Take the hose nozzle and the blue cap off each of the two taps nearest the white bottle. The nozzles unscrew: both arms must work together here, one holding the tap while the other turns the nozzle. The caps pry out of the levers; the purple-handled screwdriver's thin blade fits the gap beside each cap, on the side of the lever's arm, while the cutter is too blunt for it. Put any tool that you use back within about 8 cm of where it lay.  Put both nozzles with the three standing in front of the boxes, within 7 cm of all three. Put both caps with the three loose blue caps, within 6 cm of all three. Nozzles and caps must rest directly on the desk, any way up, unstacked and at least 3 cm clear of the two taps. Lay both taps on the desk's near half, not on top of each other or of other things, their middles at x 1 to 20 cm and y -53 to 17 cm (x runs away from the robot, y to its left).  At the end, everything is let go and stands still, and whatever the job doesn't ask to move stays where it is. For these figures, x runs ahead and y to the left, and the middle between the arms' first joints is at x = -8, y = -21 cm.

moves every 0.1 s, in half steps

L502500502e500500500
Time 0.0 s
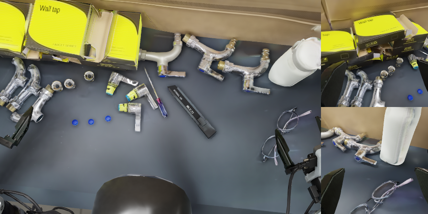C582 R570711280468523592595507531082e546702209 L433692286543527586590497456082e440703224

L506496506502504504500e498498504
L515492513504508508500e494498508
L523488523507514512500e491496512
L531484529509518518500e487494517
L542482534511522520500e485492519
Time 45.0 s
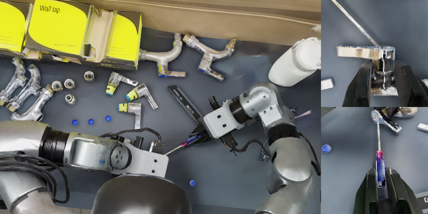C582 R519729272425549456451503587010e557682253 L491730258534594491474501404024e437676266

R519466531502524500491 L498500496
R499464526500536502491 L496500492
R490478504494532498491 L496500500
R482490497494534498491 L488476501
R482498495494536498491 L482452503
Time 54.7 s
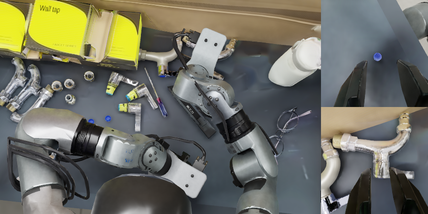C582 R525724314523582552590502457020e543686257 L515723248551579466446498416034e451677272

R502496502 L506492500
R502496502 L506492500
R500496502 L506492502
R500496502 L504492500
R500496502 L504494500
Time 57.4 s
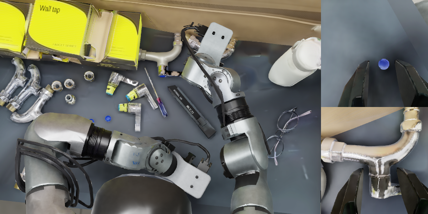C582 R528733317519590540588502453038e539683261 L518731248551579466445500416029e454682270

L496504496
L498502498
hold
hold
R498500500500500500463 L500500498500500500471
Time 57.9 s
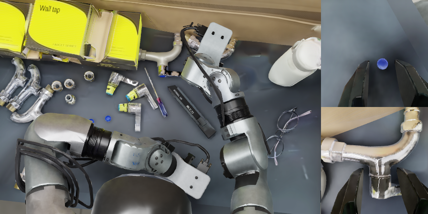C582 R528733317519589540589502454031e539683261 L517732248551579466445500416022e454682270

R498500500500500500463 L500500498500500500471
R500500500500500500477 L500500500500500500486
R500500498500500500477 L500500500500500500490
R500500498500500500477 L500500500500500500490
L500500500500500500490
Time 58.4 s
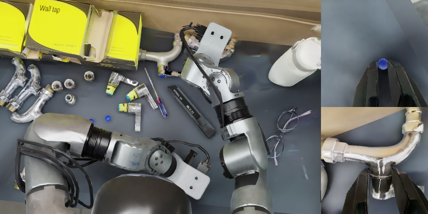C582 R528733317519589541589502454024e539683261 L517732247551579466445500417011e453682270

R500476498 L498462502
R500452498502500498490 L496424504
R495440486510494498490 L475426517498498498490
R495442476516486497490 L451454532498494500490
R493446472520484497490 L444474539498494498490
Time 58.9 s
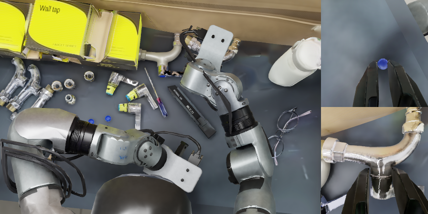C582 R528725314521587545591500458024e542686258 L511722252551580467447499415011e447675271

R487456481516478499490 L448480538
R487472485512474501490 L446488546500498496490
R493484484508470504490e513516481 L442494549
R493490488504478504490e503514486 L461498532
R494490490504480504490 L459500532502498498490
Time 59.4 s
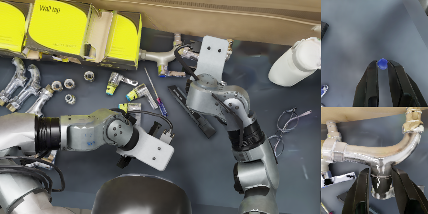C582 R526721310511584554597504475024e546690253 L499720260553579468449499414011e434669266

R498490490506478502490 L450500538
R493494484506472504490 L434502553502494500490
R492496490504480504490 L458498536
R491496488502480504490 L456498536
R491496486502476504490 L446500542500496498490
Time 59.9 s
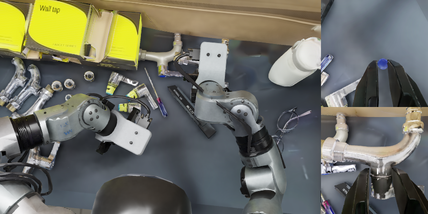C582 R525720307501582558599505491024e549690251 L488721268554578469451499413011e429667261

R493496480502470506490 L432500555502494498490
R491498486502478504490e504508490 L456498540
R491498486502480504490e504508490 L456496542504496498490
R493494488504478504490 L446496546502494500490
R503494486504474502490 L430498557502492500490
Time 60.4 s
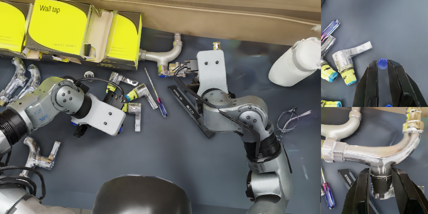C582 R523720304488581558599507510024e552690249 L477721277555578470453499412011e426666258

R497496488502480504490 L450496542502494500490
R495496484504476504490 L452496542504494500490
R493496478504466506490 L448494544
R495494474506458506490 L448496546502494498490
R493494472506456506490e551470482 L460494538502494496490
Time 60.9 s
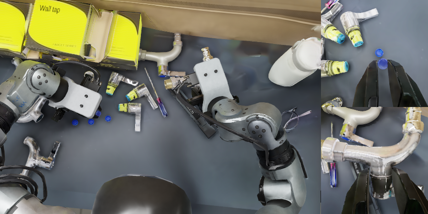C582 R522719299471579554593509536024e558688246 L466722285554579471455499411011e427667259

R491494472506458504490e553464482 L473492527502494496490
R487496473506456506490 L481492521502494498490
R477494471506454510490 L491492514
R487492477508456508490 L494494510
R487492475508456508490 L498494508
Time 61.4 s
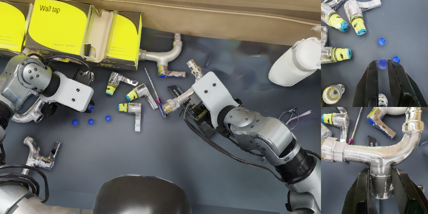C582 R520719292452576543575510565024e567681243 L463722287555579472456499410011e427668259

R487492477508456508490 L500492508
R487494477508456506490 L500492508
R487492477508456506490 L500492508
R489492476508456506490 L498494506
R489490478510456508490 L498496504
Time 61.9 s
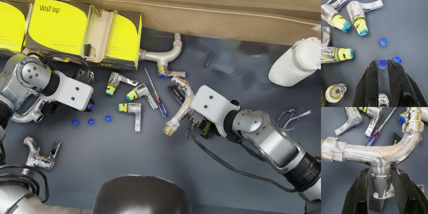C582 R517718285437573527548511587024e572675240 L463721288556578473457499410011e427668259

R491490478510456508490 L498498504
R493490478510456506490
R495492476508456506490
R493492476508456506490
R495492478508456506490
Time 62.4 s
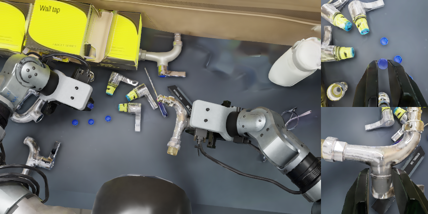C582 R514717278427568506515508599024e573673239 L463721288556578473457500410011e427668259

R497492478508456504490
R499494488506474502490
R499496488506476504490
R497494488506476504490
R497494488506474504490
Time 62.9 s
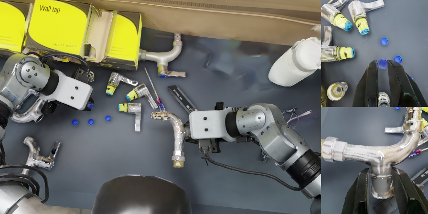C582 R513716274426567490491504599024e573673240 L463721288556578473457500410011e427668259

R500494496504484504490 Le502490504
R500496496504486504490 Le502490504
R500496494504484504490 L498504496
R498494490504478504490 L496506494
R498494492504480504490
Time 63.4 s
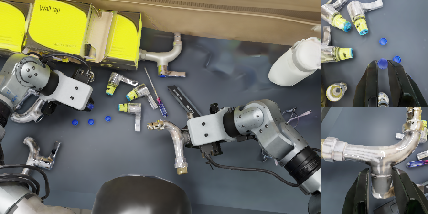C582 R512716271427566480476502597024e572673241 L462721288556578473457499410011e428667260

R500494496504488502490
R502496502
R502496504
R502496506
R502496506
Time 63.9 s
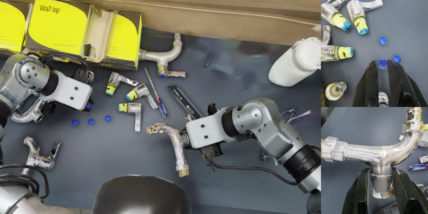C582 R512716270428566478472501596024e571674242 L462721288556578473457499410011e427667260

R502496506
R502496506
R502496504
hold
hold
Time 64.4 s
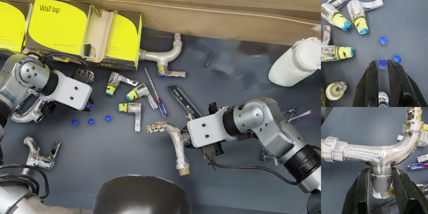C582 R513716271428566479472500596024e572673242 L462721288556578473457499410011e428667260

hold
hold
L502516500
L502530500
L500538498
L498528496
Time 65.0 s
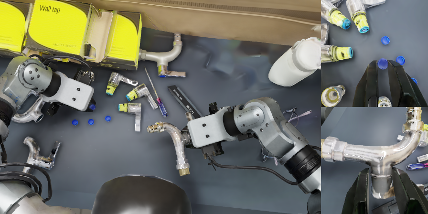C582 R513716271427566479472500596024e572673242 L463725288557578473457500409011e429669260

L498524498
L498524496
L498524496
L496522496
L498522496
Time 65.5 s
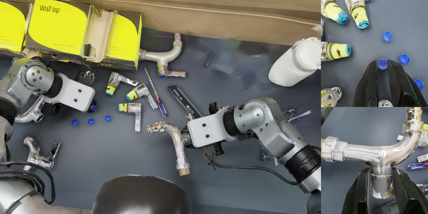C582 R513716271427566479472500596024e572673242 L463729288557578474458500409011e430672261

L498522496
L498520496
L498516496
L498510494
L498508494
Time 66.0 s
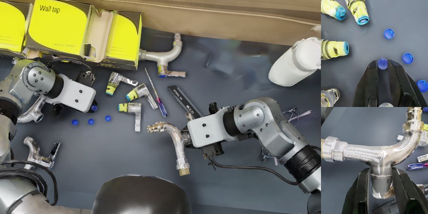C582 R513716271427566479472500596024e572673242 L463731288557578474458500409011e431674262

L498508494
L498506494
L498506494
L498506494
L498504496
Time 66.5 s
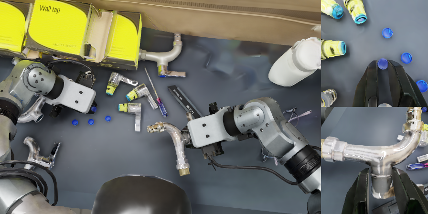C582 R513716271427566479472500596024e572673242 L463731288556578473457500410011e431674262

hold
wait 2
L502500500500500500514
L500500500500500500507
hold
hold
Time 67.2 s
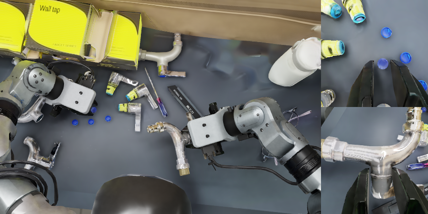C582 R513716271427566479472500596024e572673242 L463732288556578473457499410018e431673261

hold
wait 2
L502468500
L502436500
L514418495504498492500
L527420485507494486500
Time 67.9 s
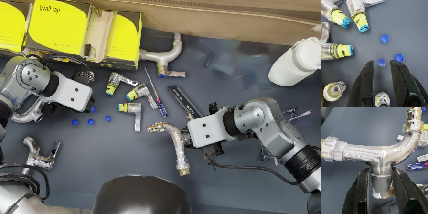C582 R513716271427566479472500596024e572673242 L462722287557579475458502409018e427667259

L543436478513490475500
L555450476519486469500
L563462473520484465500
L561462473522484465500
L563462473522486463500
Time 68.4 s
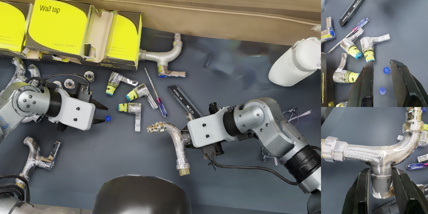C582 R513716271427566479472500596024e572673242 L472713281574567493472522407018e421661250

L561462471522486465500
L553466474521486469500
L545470474519488473500
L535476478515490477500
L521486485509496486500
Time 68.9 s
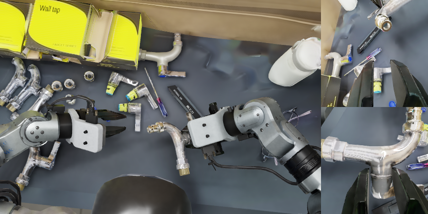C582 R513716271427565479472500596024e572673242 L482707277586549510488539409018e419659246

L517490487508496490500
L515490487506496490500
L517490485506496490500
L513492487506496492500
L511494487504496492500
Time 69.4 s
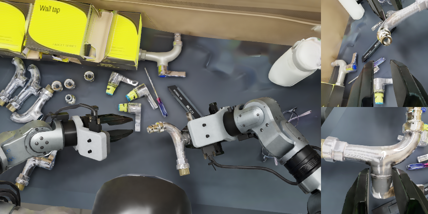C582 R513716271427565479472500596024e572673242 L486705275589542515494545411018e419659245

L509494488504496494500
L511494487504496492500
L510496490504498494500
L506500492542518506500
L504498492585536516500
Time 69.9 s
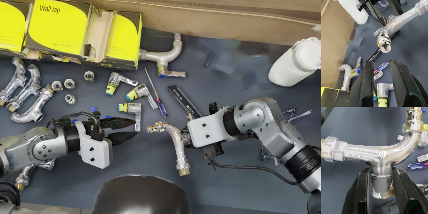C582 R513716271427565479472500596024e572673242 L487705274590538519492558419018e419660245

L502500494613548525500
L502500494619552527500
L500500496621552529500
L500498496623552527500
L500498498625552527500
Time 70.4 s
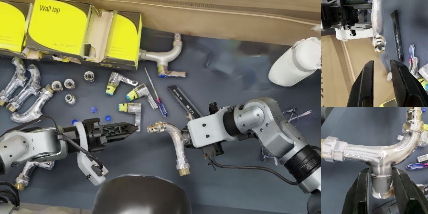C582 R513716271427565479472500596024e572673242 L487706274590539520460591502018e419659245

L500498498623552527500
L500496498623552527500
L502496498623552527500
L502496498583536516500
L504494496540518506500
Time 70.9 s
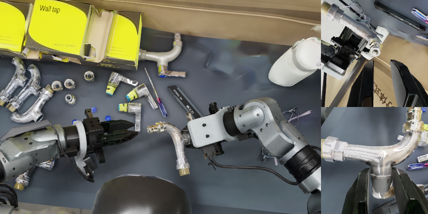C582 R513716271427565479472500596024e572673242 L486706276589539521460550576018e418659244

L502498496510506502500
L502500494
L502500494
L500500496
L500502498
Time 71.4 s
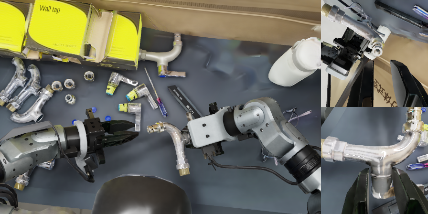C582 R513716271427565479472500596024e572673242 L487705276590539521461548578018e418659244

hold
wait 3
L518504499500494506518
L534506501502488510518
L534502497502492508510
L530504501502496504500
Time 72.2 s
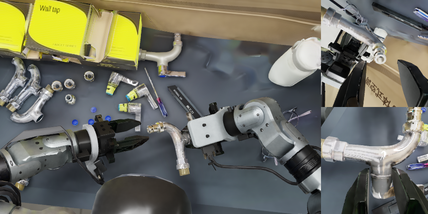C582 R513716271427565479472500596024e572673242 L491707276586543526454546576035e419661245

L526508505
L526508507
L512506507
L510504508
L512504505
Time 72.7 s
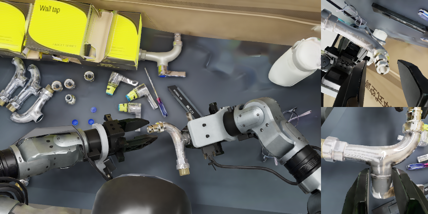C582 R513716271427565479472500596024e572673242 L495708276586544526454546576035e420665248

L514504505
L514504505
L514504507
L512504505
L506502504
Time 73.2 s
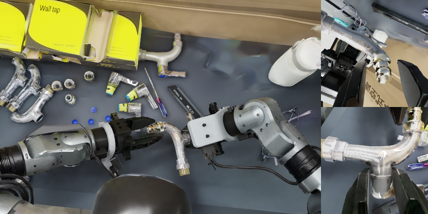C582 R513716271427565479472500596024e572673242 L498710277586544526454546576035e422668250

L504500502
hold
hold
hold
hold
hold
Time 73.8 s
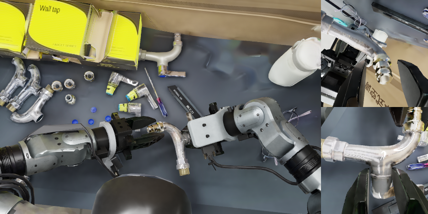C582 R513716271427565479472500596024e572673242 L498710277586544526454545576035e422668251

hold
hold
L500500500500500500465
L500500500500500500465
L500500502500500500479
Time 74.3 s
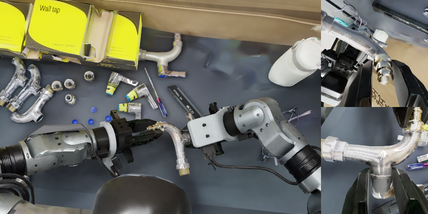C582 R513716271427566479472500596024e572673242 L498709277586543526455545577021e422668251

L500500502500500500480
L500500502500500500480
L498500500457480488490
L498500500417460478490
L498498500389446469490
L498498502382442467490
L498498500380440467490
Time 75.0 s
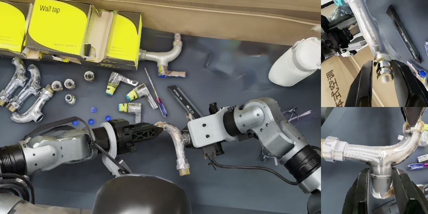C582 R513716271428566479472501596024e572673242 L498710276587544524450582528021e422668251

L498498502378440465490
L498498500378442465490
L498498502380442465490
L498498502380442465490
L498498502380440465490
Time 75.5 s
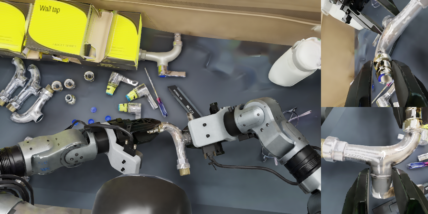C582 R513716271428566479473501596024e572673241 L499709275587543522485567428021e421669250

L494496500421460477490
R496498498 L490492498464480490490
R496498498 L488492499490494496490
L492494500
L496498500
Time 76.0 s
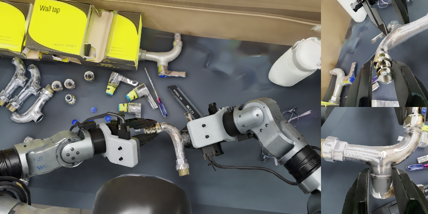C582 R512715271427565479472500596024e572673242 L498708274588543522499547412021e421668249

hold
hold
hold
hold
hold
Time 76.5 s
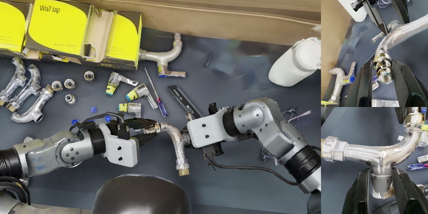C582 R513716271427565479472500596024e572673242 L497708274588543522500547412021e420667248

hold
hold
L474492501498498506490
L450488498497498512490
L444496504491498522490
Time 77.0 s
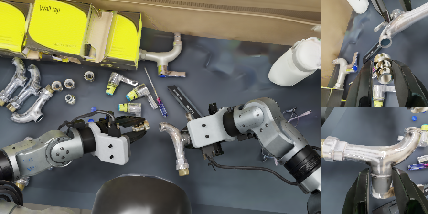C582 R513716271427565479472501596024e572674242 L491707275584549524499546411021e419662246

L458508510485498529490
R480508491500512492490 L459518520482496537490
R459518482499526482490 L455526524482494541490
R445526472497534474490 L451528524482494541490
R445528470497536472490 L451528526482492541490
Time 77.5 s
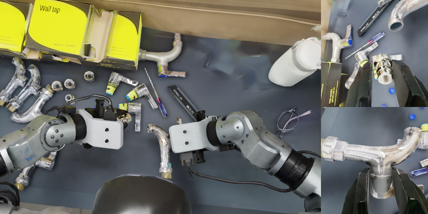C582 R505718268431572489486502599024e569675244 L482710280567572520490534407021e419658246

R449530468497536472490 L449528528482492541490
R455532468497538470490 L447526528482492543490
R457534470497538468490 L445526530482490543490
R461532474499538466490 L445526532484490543490
R473540483501536468490 L443526533486490545490
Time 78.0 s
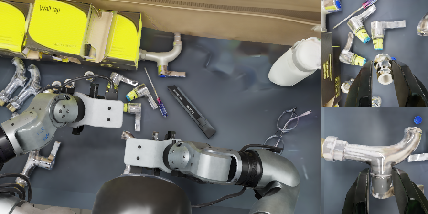C582 R491723263445583507515502599024e552688252 L473715285542590511487518402021e422660253

R483548471493526470490 L443526531486492545490
R485534475493516484490 L457516524491494530490
R497534484496506490490 L459514522491492528490
R504536494e512492503 L463512522491494526490
R498536498e516484509 L465512526493494528490
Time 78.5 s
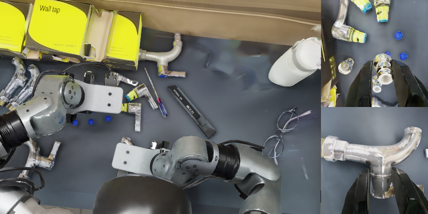C582 R490731261455589510525502597024e545690254 L465718290520598503488506401021e426661259

R494522496 L473508517497496520490
R490512490 L479506515497496516490
R496506496 L481504517497498514490
R496502498e503484514 L483502519499498514490
R498502498e505480516 L483502517499498514490
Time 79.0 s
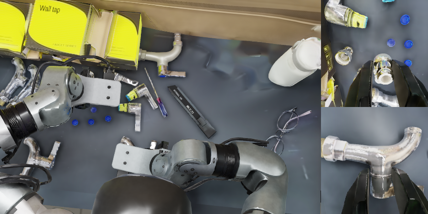C582 R489733261455589510525501597024e547687255 L461720291509600499490500401021e429662262

R498502494 L485502515499498514490
R496504490 L485502517499498514490
L485500517501498512490
L489498515502500508490
Re502486510 L495496512
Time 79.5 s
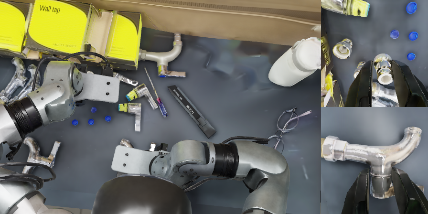C582 R489733259454588509524502597024e547686256 L459721293502600496491497400021e431662264

Re502488510 L500494510
L500494510
L500494510
L500494510
L500496508
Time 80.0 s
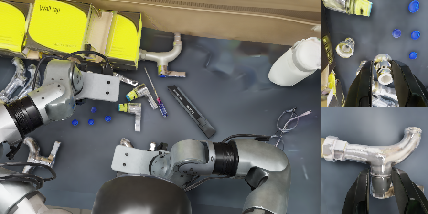C582 R489733260454588509524502597024e547685257 L459721294501600498491498400021e431662264

L500498504
hold
hold
hold
R500498502500500500514
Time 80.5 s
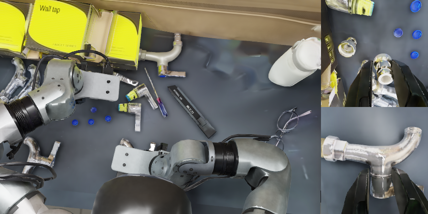C582 R489733259454588509524502597025e547685257 L459721294501600498491498400021e431662264

R500500502500500500511
R502500502500500500509
hold
hold
hold
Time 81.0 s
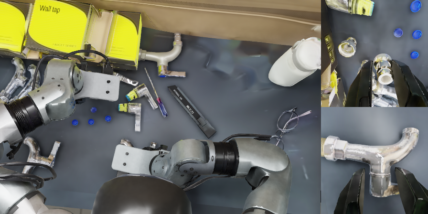C582 R489733260454588509524503597034e547684258 L459721294501600498491498400021e431662264

R500470500 L502518500
R500440502500502500500 L502538500
R500442498 L502536498
R506458506502512508500 L498530500
R513470519509524514500e538488490 L498528502
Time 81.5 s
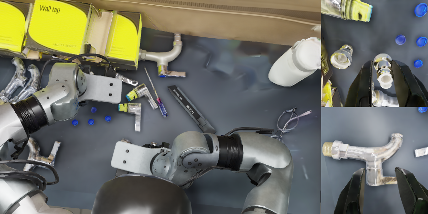C582 R490724262454587514529500596034e548682259 L459727294501600497490498400021e432665265

R515478533515534519500e547500476 L498528500
R513488533515536521500 L498522500
R514496537517536521500 L498514500
R514494547521536521500 L498512498
R514494547521534521500 L498508498
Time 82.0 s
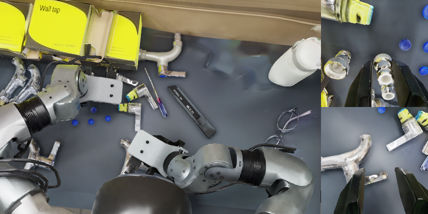C582 R494723269449578536554497584034e557684251 L459730294501600498491498400021e433667265

R514494545521534521500 L498506498
R516494547521536521500 L500504498
R516494547521536521500 L498504498
R518492547521536521500 L500504498
R518492545521536521500 L498504498
